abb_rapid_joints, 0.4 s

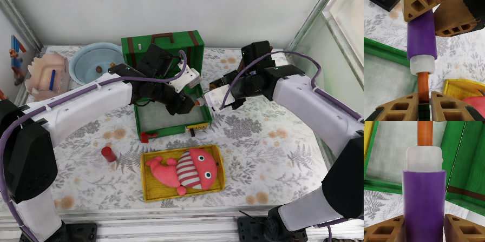R joints 13 95 74 -38 -22 -105, 390 -155 156, 38 47 -80, 72 40 57, 32. L joints -38 112 91 -31 30 10, 350 -68 160, 10 -73 -68, -86 -41 31, 11. Camera -5 1 702, 48 -7 -88, -4 -100 6
T_ROB_R: MoveAbsJ [12.7,95.2,73.7,-37.5,-21.8,-104.8], vmax, fine, tool0;
T_ROB_R: g_MoveTo 32.3;
T_ROB_L: MoveAbsJ [-37.7,112.3,90.8,-30.9,30.4,10.4], vmax, fine, tool0;
T_ROB_L: g_MoveTo 10.5;

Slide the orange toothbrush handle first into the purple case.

T_ROB_R: MoveAbsJ [12.8,95.2,73.7,-37.5,-21.5,-104.6], vmax, fine, tool0;
T_ROB_R: g_MoveTo 21.8;
T_ROB_L: MoveAbsJ [-38.3,114.1,93.3,-32.1,29.8,9.6], vmax, fine, tool0;
T_ROB_L: g_MoveTo 8.3;
